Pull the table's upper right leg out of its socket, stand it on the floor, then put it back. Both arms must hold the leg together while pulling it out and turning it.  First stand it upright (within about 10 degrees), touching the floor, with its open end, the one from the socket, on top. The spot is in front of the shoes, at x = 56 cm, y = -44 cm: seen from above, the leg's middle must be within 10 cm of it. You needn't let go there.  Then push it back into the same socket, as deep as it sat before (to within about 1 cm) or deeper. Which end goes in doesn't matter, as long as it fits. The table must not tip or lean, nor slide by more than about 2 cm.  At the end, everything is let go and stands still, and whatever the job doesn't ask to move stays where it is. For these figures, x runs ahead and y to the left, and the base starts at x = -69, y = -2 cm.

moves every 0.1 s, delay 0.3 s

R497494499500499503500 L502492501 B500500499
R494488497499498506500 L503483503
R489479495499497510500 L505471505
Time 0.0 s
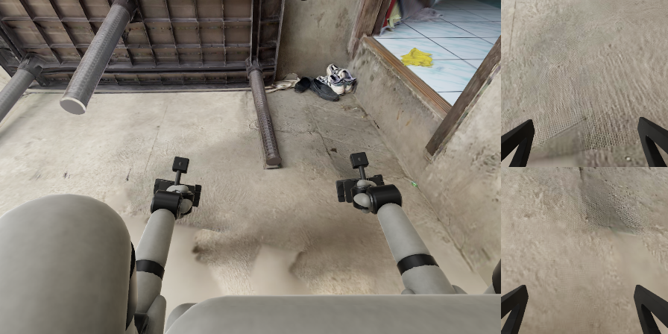C545 R586656384512567573598480503090e576602268 L442658381486567573598522499089e455602265

R488477492498496511500 L507465505499499501500
R484473489497495514500 L510456507499499502500
R481468489497494516500 L512450510
R481464490497494516500 L512445512500500501500e506494517
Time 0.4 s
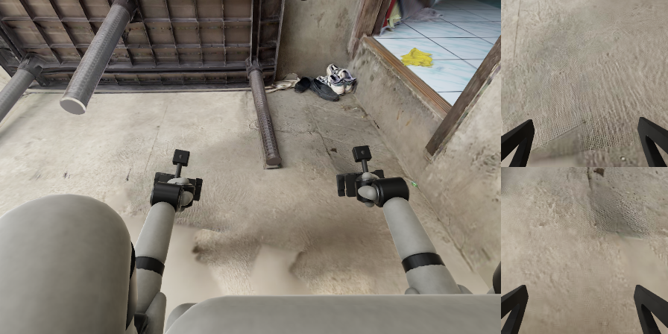C545 R583649384504568573599490505090e577602267 L444650382486567573598522499089e455602266

R481465489497494517500 L512445511499499501500e509493520
R480464490497494517500 L514446511
R480463491498494517500 L514445512500500501500
R477460493499494517500 L514445511
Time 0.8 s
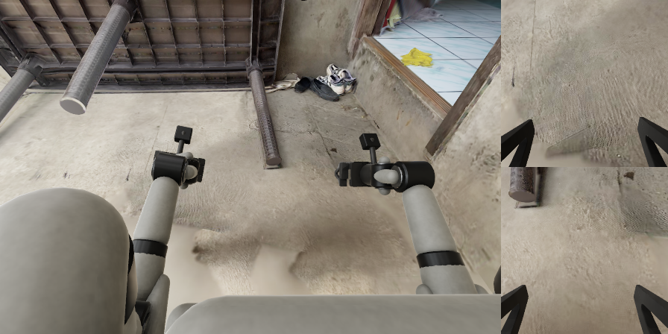C545 R575635380482570569598513512090e579602265 L448631385482568571597525501089e456600270

R478460493498494517500 L514444511500500501500
R477460493498494518500 L512444511500499501500
R478458494499494517500 L514443511
R477458493499494517500 L514443510500500501500
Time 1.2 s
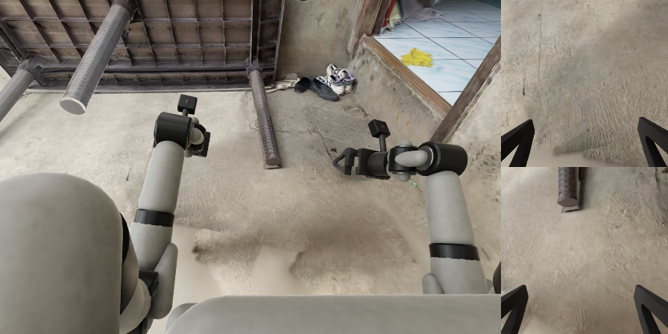C545 R568621375461567563591537517090e579601268 L453610388482569570597525501089e458595280

R477458493499494518500 L514443510500500502500
R483464494498496515500 L511447510
R486466492497496514500 L507451510501500502500
R492477495498497508500 L505467504498499501500
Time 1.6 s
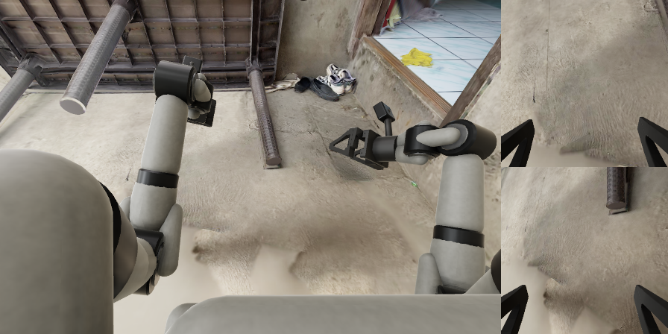C545 R558605372440556557577559524090e576599273 L459589392481569570597526501089e459586291

R492478495498498508500 L506467504499499501500
R494486495498498506500e518469486 L506477501497499500500
R489479494498497509500e518468488 L508471502497499500500
R491475491496497509500 L508462506500501501500
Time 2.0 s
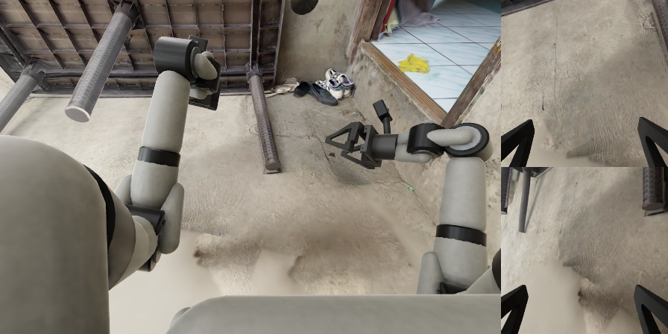C545 R553602370429546553565571525090e577599273 L462582396478567571596528503089e460581296

R494480494498498507500 L508470503497500501500
R491478495498498508500e514467491 L507465505499500501500
R494487494498498506500e520465488 L506477501497499500500
R493480493498497507500 L507467503
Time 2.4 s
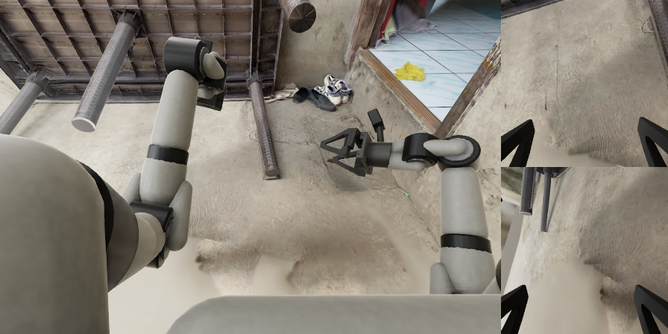C545 R549604368422538549555579526090e581599270 L464582397478568570596528503089e463581297

R490472492497496511500 L510459507500501501500
R489477494498497509500 L507468504498500501500
R487476493498497510500e510466494 L508463503
R485470491497496513500e510466495 L509458507500500501500
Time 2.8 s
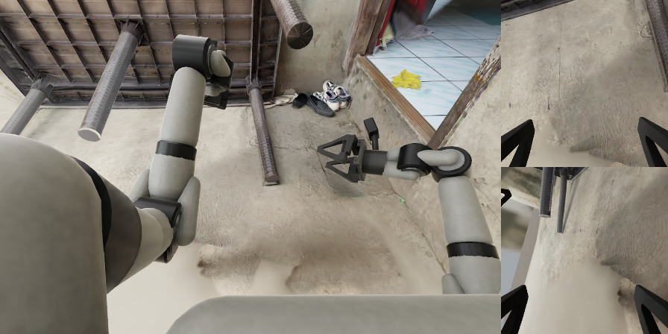C545 R546607367417530546545585526090e585598267 L467583399477569569596529504089e466579298

R493479493497497508500 L507468503497499501500
R491476495498497509500 L509462505499500501500
R494482496498498506500 L507474501497500501500
R490474494498497509500 L508465503
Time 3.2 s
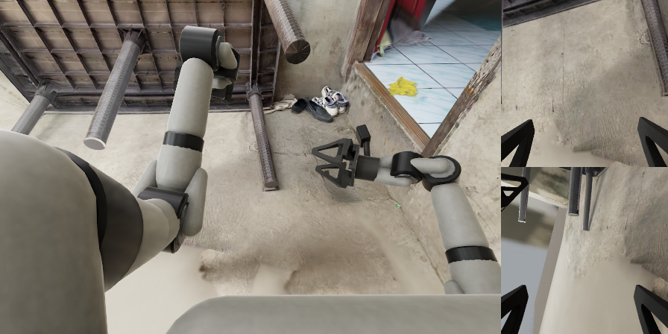C545 R540608364411518541530592526090e587598266 L469580401476568569595530505089e469577301

R486467491498496513500e502468498 L511455507500500501500
R490475493498497510500e505467497 L508463504498500501500
R490475493498497510500 L509459505499500501500
R496482496498499506500 L504474502497499501500
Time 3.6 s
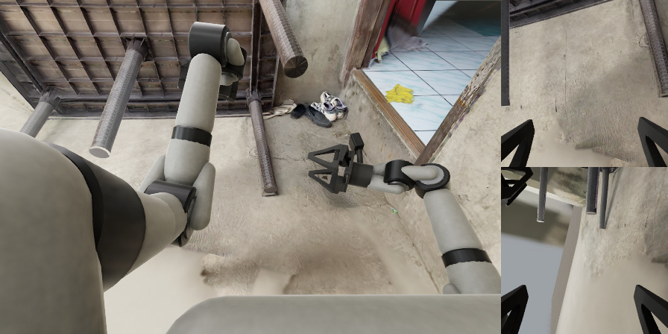C545 R536610362407508537518595525090e587598266 L472579402474569568595531505089e472575302

R489472494498497510500 L508464503
R485465492497496514500 L510451508500499501500
R488473494498497511500 L508459504499500500500
R487470493498497512500 L509457504498500500500
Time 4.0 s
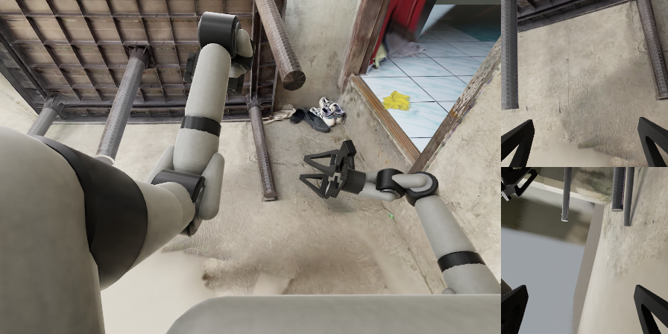C545 R533611360406497533504597523090e587598266 L475577404473570567595532505089e475571305

R485464492497496514500 L510452507499499501500
R488470494499497511500 L508465503498499501500
R490476495499497509500 L509460503
R491474496498497510500 L507463504
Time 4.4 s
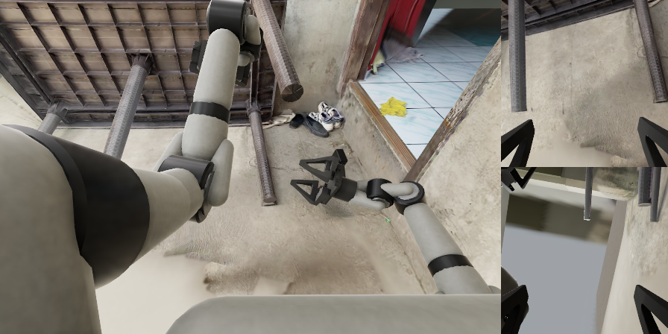C545 R527611357406482529488597519090e585599266 L478573407472570566594533506089e479566307

R490472496499497510500 L505469504
R491477496499498508500 L505470503499500501500
R495489497499499504500e502488501 L503483501
R498495498 L500493499
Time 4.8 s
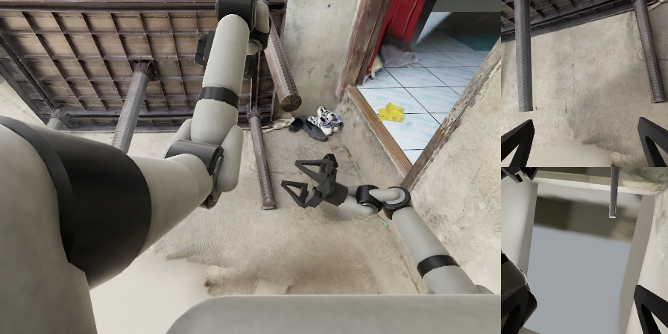C545 R523609355408469526473595516090e583599268 L481568409471570565594533506089e482561309

R502497500 L499498499
R503500500
R502500500
L498501499
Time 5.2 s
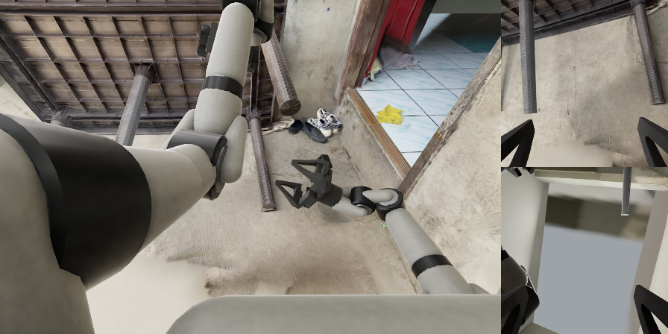C545 R520608354410465524467593514090e582599268 L483565409471570565594534506089e483558310

L498501499
hold
hold
hold
hold
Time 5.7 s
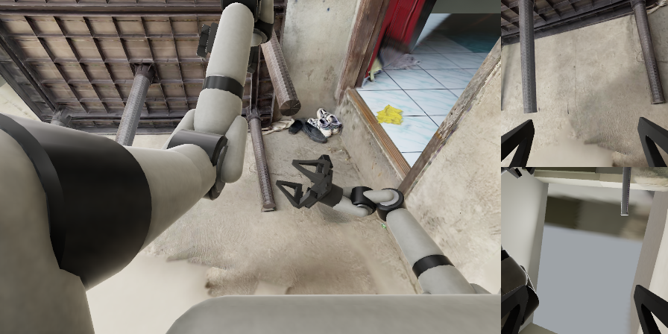C545 R521609354410465525468594515090e583599268 L483565409471570565594534506089e484558310

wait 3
B504498500
B509496501
B513493502
B516491502
B517491502
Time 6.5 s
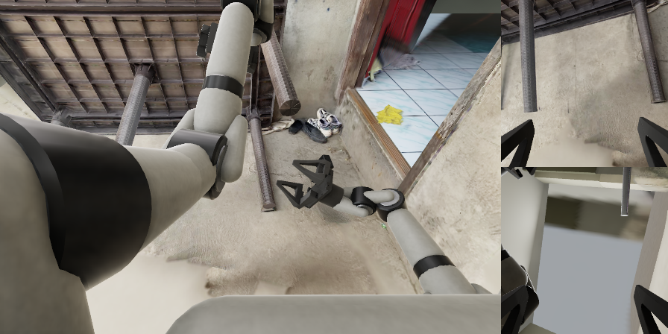C545 R521609354410465525468593515090e583599268 L483565409471570565594534505089e484557310

B517491501
B517491502
B517491502
B517490502
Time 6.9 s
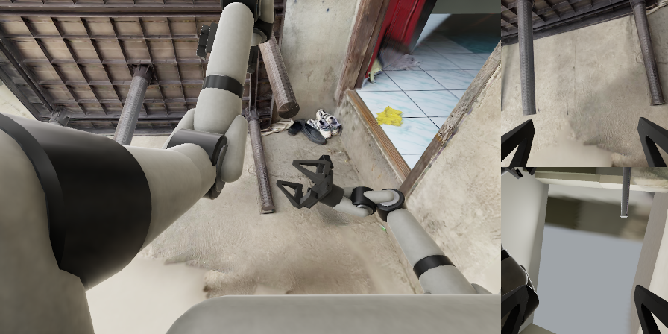C545 R521609354410465525468593515090e583599268 L483565409471570565594534506089e483557310

B517490502
B517490502
B517490502
B517491502
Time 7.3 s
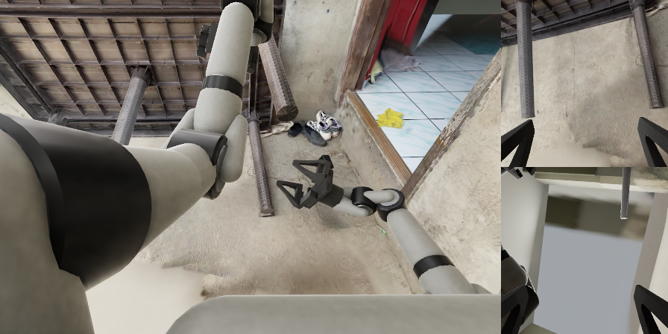C545 R521609354410465525468593515090e583599268 L483565409471570565594534506089e483557310

B517491502
B517491502
B517491502
B517490502
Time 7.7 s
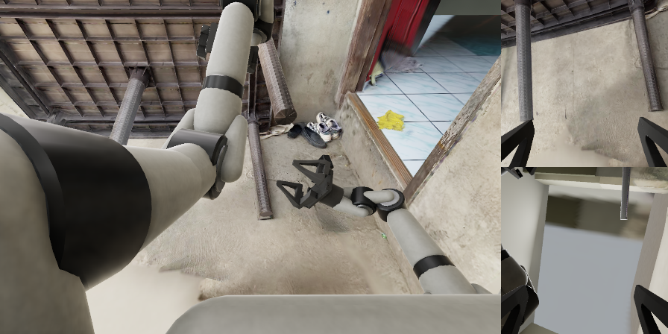C545 R521609354410465525468593515090e583599268 L483565409471570565594534506089e484557310

B517490502
B517490502
B517491502
B517491502
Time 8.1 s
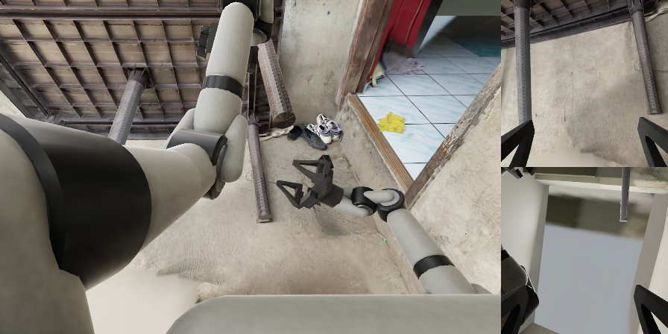C545 R521609354410465525468593515090e583599268 L483565409471570565594534506089e483557310

B517491502
B517491502
B517490502
B517490502
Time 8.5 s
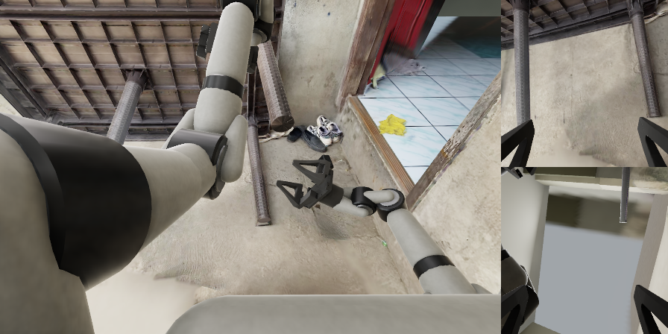C545 R521609354410465525468593515090e583599268 L483565409471570565594534506089e484557310

B517490502
B517491502
B517491502
B517491502
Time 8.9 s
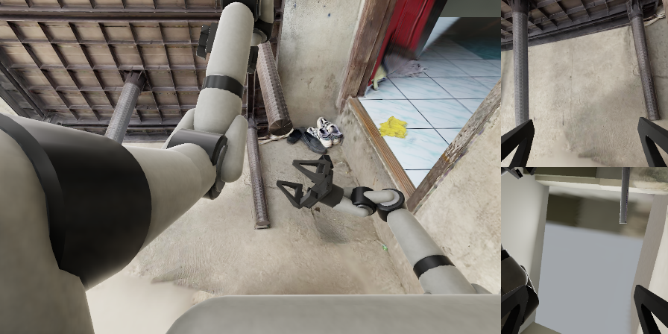C545 R521609354410465525468593515090e583599268 L483565409471570565594534506089e483557310

B517491502
B517490502
B517490502
B517490502
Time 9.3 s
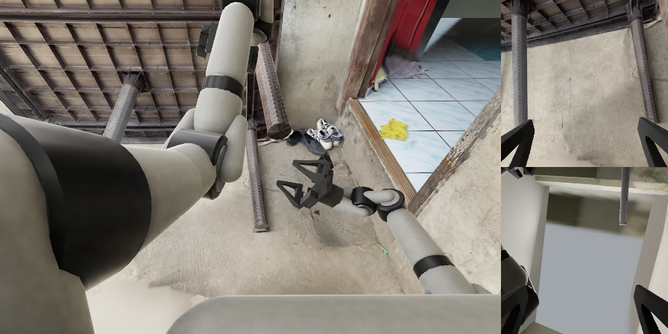C545 R521609354410465525468593515090e583599268 L483565409471570565594534506089e484557310

B517491502
B517491502
B517491502
B517490502
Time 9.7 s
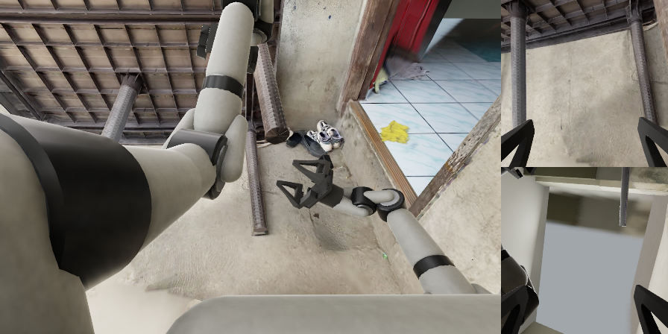C545 R521609354410465525468593515090e583599268 L483565409471570565594534506089e483557310

B517490502
B517490502
B517491502
B517491502
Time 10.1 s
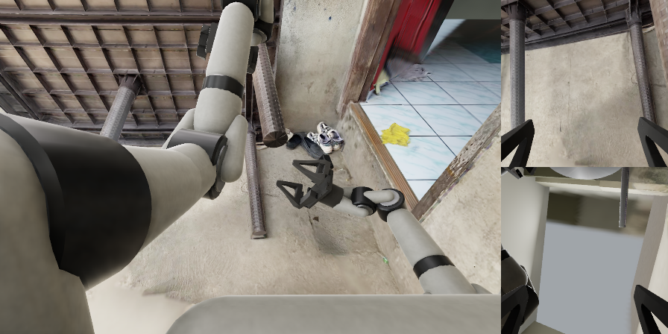C545 R521609354410465525468593515090e583599268 L483565409471570565594534506089e483557310

B517491502
B517491502
B517490502
B517490502
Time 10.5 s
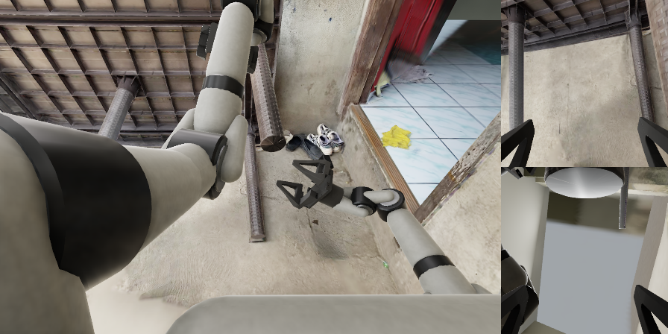C545 R521609354410465525468593515090e583599268 L483565409471570565594534506089e484557310

B517490502
B517490502
B517491502
B517491502
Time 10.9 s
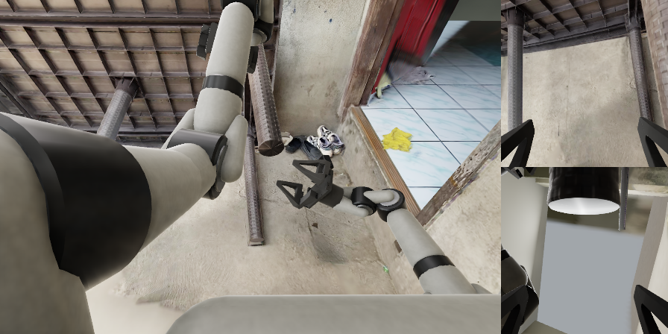C545 R521609354410465525468593515090e583599268 L483565409471570565594534506089e483557310

B517491502
B517491502
B517490502
B517490502
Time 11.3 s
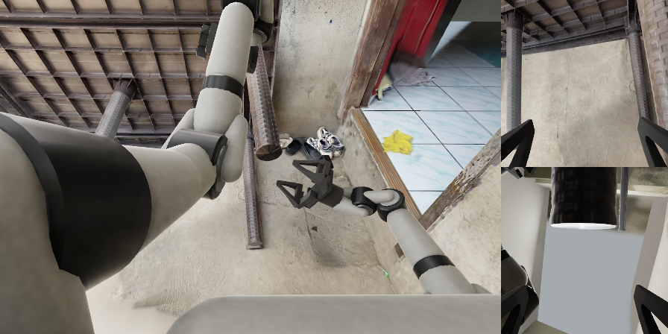C545 R521609354410465525468593515090e583599268 L483565409471570565594534506089e484557310

B517490502
B517491502
B517491502
B517491502
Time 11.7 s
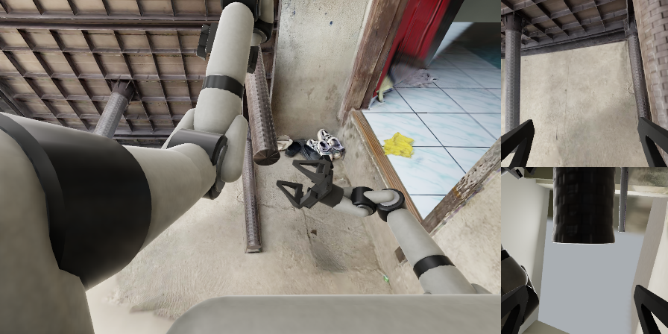C545 R521609354410465525468593515090e583599268 L483565409471570565594534506089e483557310

B517490502
B517490502
B517490502
B517491502
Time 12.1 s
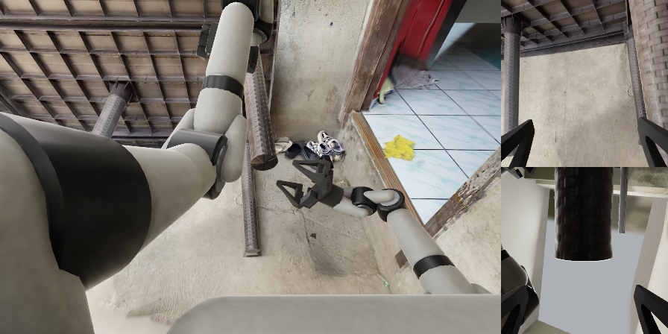C545 R521609354410465525468593515090e583599268 L483565409471570565594534506089e484557310

B517491502
B517491502
B517490502
B517490502
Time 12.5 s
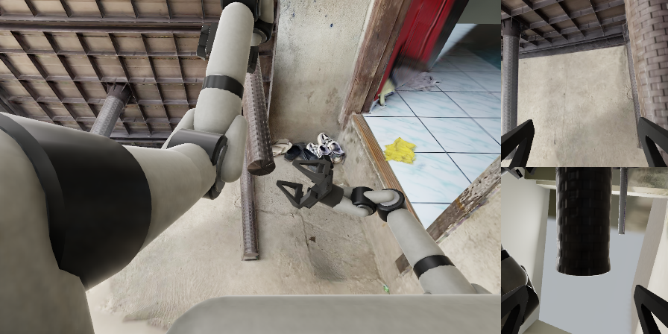C545 R521609354410465525468593515090e583599268 L483565409471570565594534506089e484557310

B517490502
B517491502
B517491502
B517491502
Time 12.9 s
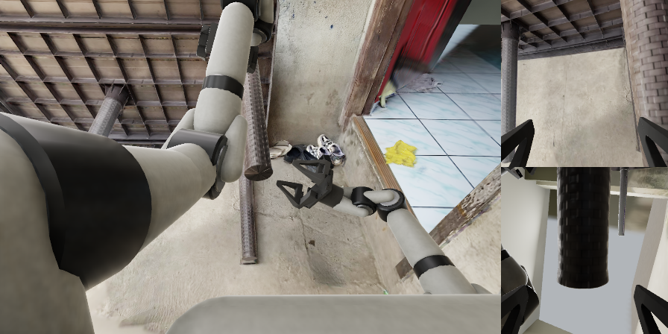C545 R521609354410465525468593515090e583599268 L483565409471570565594534506089e483557310

B517490502
B517490502
B517490501
B517491502
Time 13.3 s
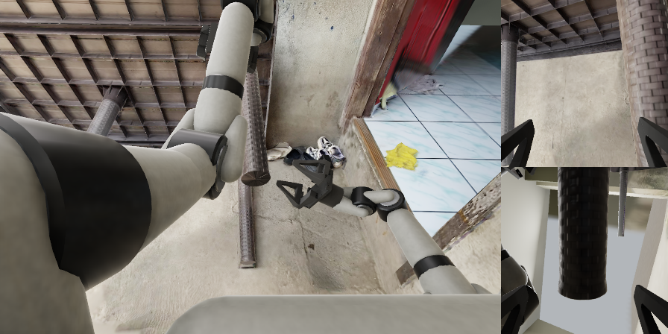C545 R521609354410465525468593515090e583599268 L483565409471570565594534506089e484557310

B517491502
B517491502
B517490502
B517490502
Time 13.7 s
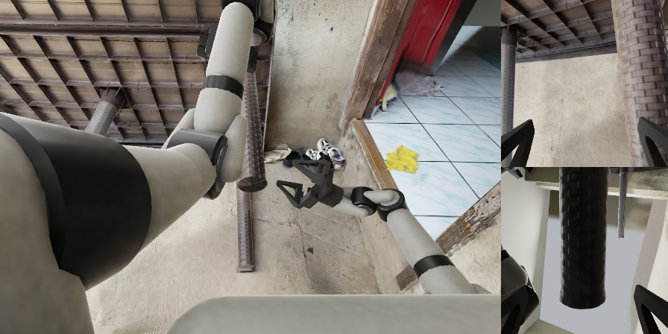C545 R521609354410465525468593515090e583599268 L483565409471570565594534506089e484557310

B517490502
B517491502
B517491502
B517491502
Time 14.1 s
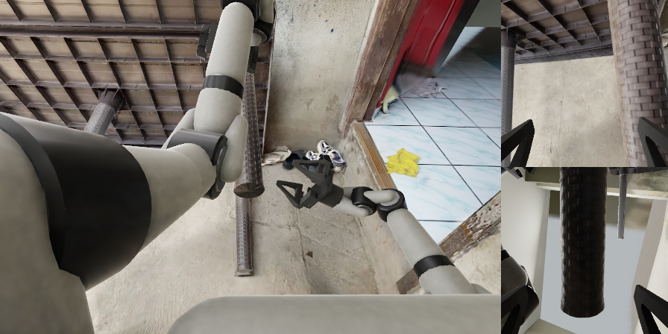C545 R521609354410465525468593515090e583599268 L483565409471570565594534506089e483557310

B517490502
B517490502
B517490502
B517491502
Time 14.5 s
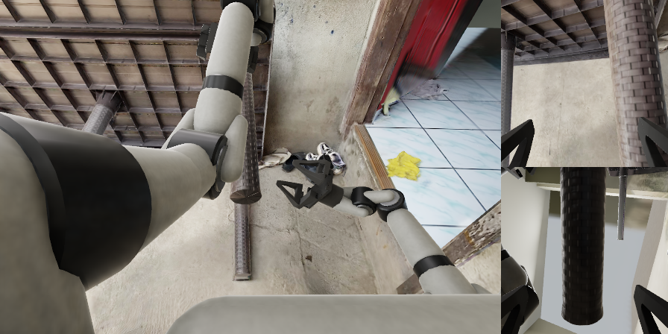C545 R521609354410465525468593515090e583599268 L483565409471570565594534506089e484557310

B517491502
B517491502
B517490502
B517490502
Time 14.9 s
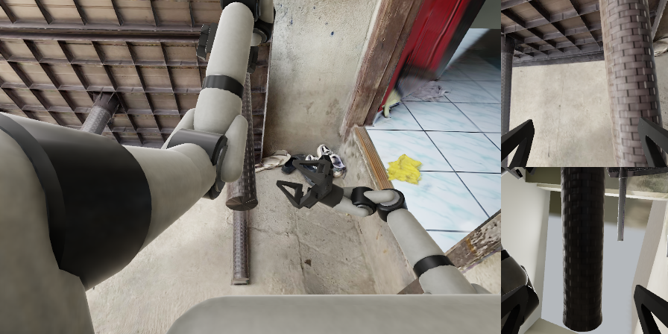C545 R521609354410465525468593515090e583599268 L483565409471570565594534506089e484557310

B517490502
B517491502
B517491502
B517491502
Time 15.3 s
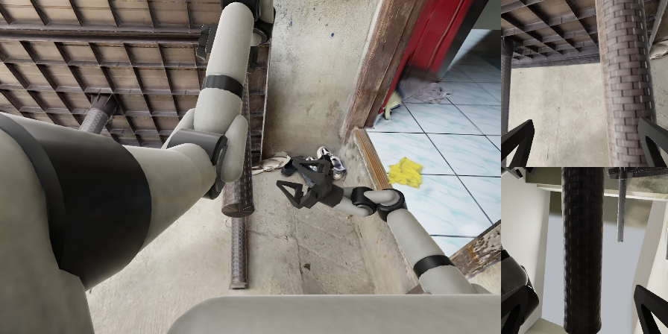C545 R521609354410465525468593515090e583599268 L483565409471570565594534506089e483557310

B517490502
B517490502
B517490502
B517490502
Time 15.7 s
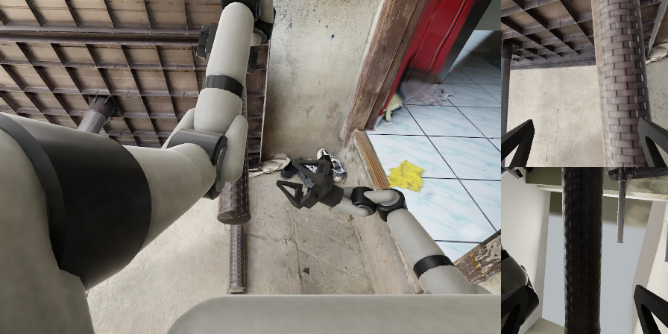C545 R521609354410465525468593515090e583599268 L483565409471570565594534506089e484557310

B517491502
B517491502
B517491502
B517491502
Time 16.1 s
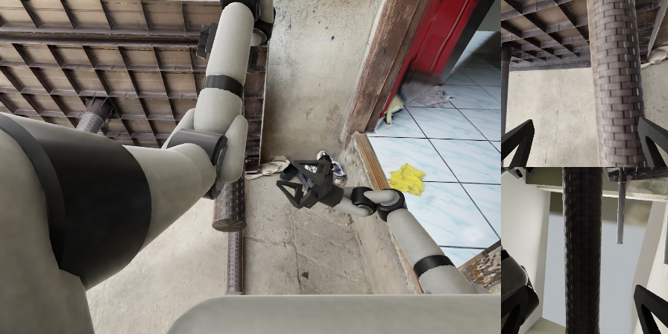C545 R521609354410465525468593515090e583599268 L483565409471570565594534506089e483557310

B517490502
B517490502
B517490502
B517490502
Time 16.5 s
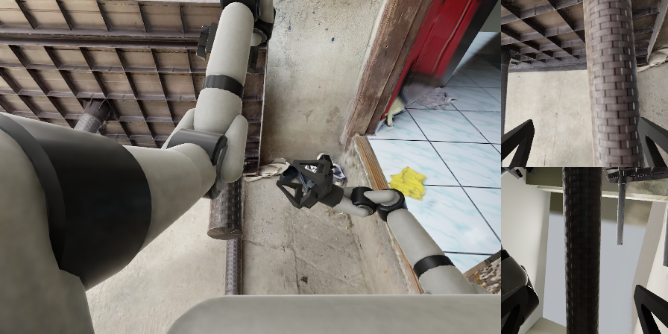C545 R521609354410465525468593515090e583599268 L483565409471570565594534506089e484557310

B517491501
B517491502
B517491502
B517490502
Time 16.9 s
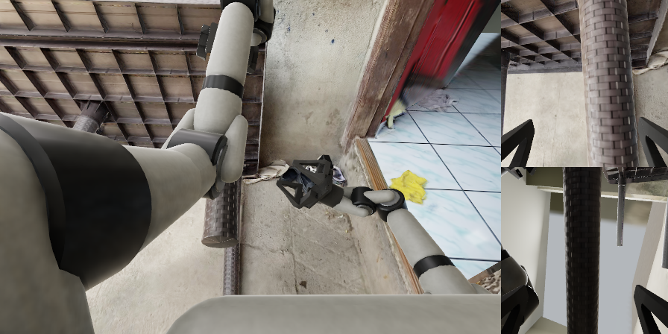C545 R521609354410465525468593515090e583599268 L483565409471570565594534506089e483557310

B517490502
B517490502
B517491502
B517491502
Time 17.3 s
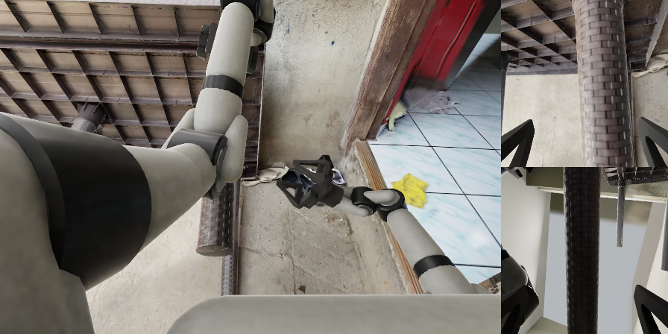C545 R521609354410465525468593515090e583599268 L483565409471570565594534506089e483557310

B517491502
B517490502
B517490502
B517490502
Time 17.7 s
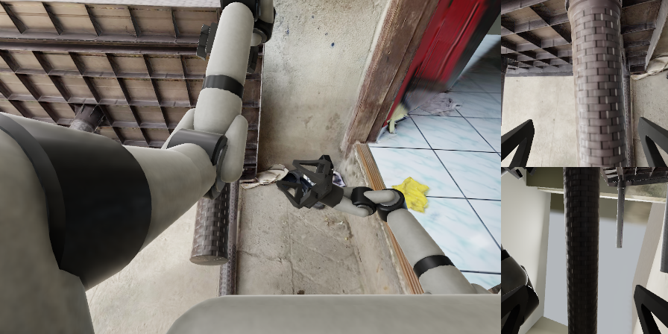C545 R521609354410465525468593515090e583599268 L483565409471570565594534506089e484557310

B517490502
B517491502
B517491502
B516491502
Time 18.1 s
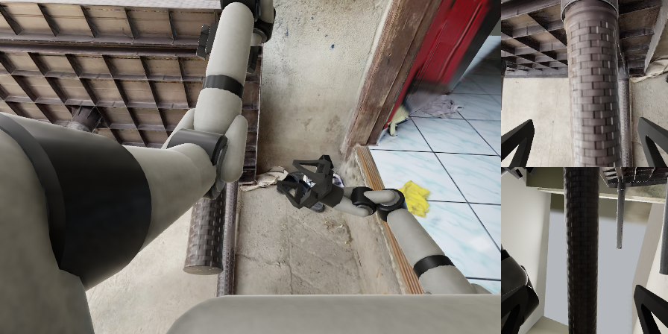C545 R521609354410465525468593515090e583599268 L483565409471570565594534506089e483557310

B516490502
B516490502
B517490502
B513493501
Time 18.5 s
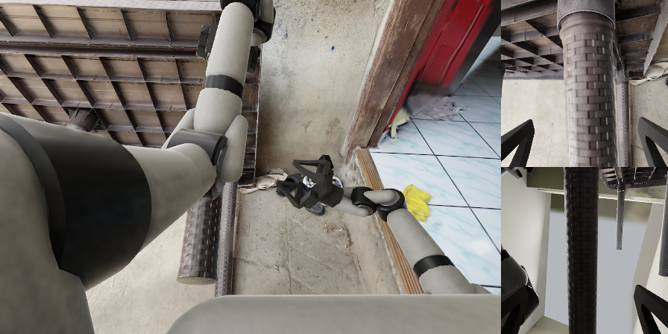C545 R521609354410465525468593515090e583599268 L483565409471570565594534506089e484557310

B508495500
hold
hold
hold
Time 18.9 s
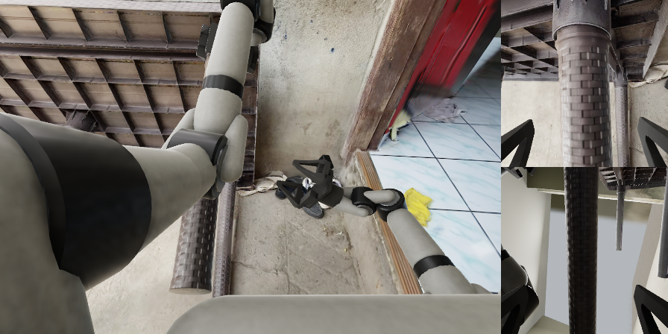C545 R521609354410465525468593515090e583599268 L483565409471570565594534506089e483557310

hold
R495496498500500499500 L499501498499500498500
R491493497501499498500 L497503496498499497500
R480486494501499495500 L494506493496499494500
R472480491500500493500 L491514490494499492500
R474480492500500495500 L491510491495499494500
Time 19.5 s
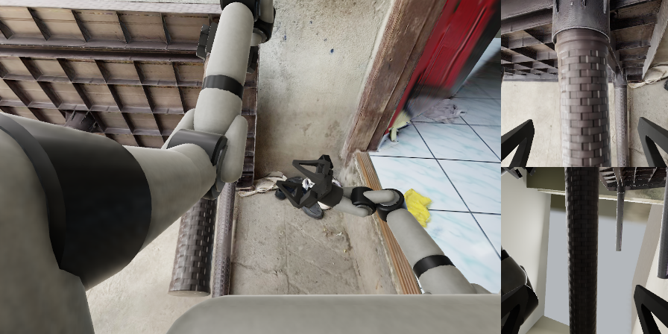C545 R520609354409466524468594515090e583599268 L482566409471571565594533506089e483558310

R473482492500500496500 L491509492495499494500
R470485493500500494500 L492511492494500492500
R466483492500500494500 L492513492494500492500
R466483494500500495500 L492513493495499493500
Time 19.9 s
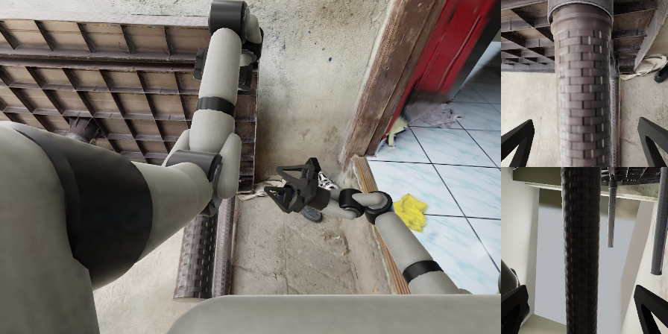C545 R511612352407473524476596516090e579602266 L480579406477576560597526505089e481565308

R465486495500500496500 L495516493496500494500
R464491494500500496500 L493519493496499495500
R465491497500500497500 L492521494496499496500
R466492499500500498500 L494519497496500497500
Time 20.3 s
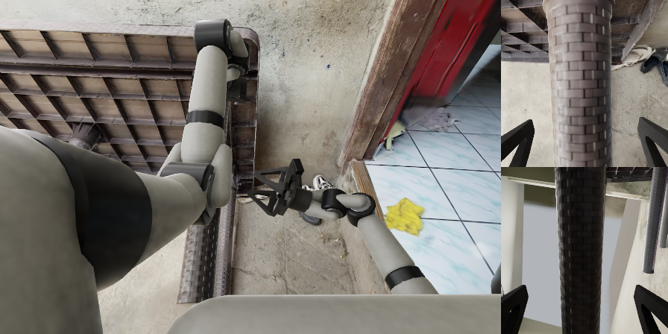C545 R499613349405481523485598516090e574604264 L478589404486582555599515503089e479569306

R469493500500500498500 L497518497496500497500
R479496500 L498512498498500498500
R483498502 L499508502
R484500503 L500510503e506501499
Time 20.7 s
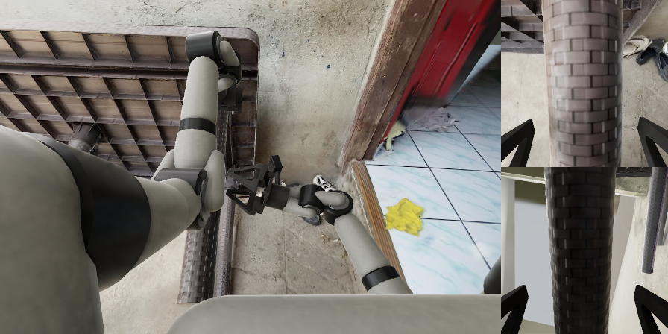C545 R485610348404485523489598516090e567605264 L476597402489586550599511503089e476570305

R484499503 L500509502e508500499
R488497504 L505506501
R490497504 L503504502
R491499503 L501505502
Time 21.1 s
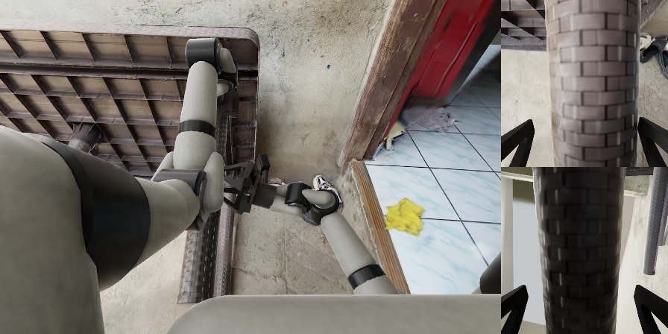C545 R478609348404486523489598515090e563606265 L474600403489586550599510503089e476571305

R491499502 L501505502
R491499502 L501504502
R491498503 L501504501
R493499503 L501503501e507499500
